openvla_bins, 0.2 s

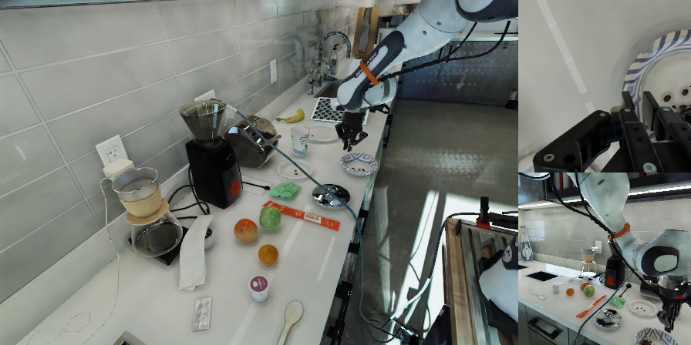R 356 -100 1060, 4 79 62, 65 45 -62, 16. Camera 593, -7 -84 -54

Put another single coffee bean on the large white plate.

131 138 127 125 129 127 46
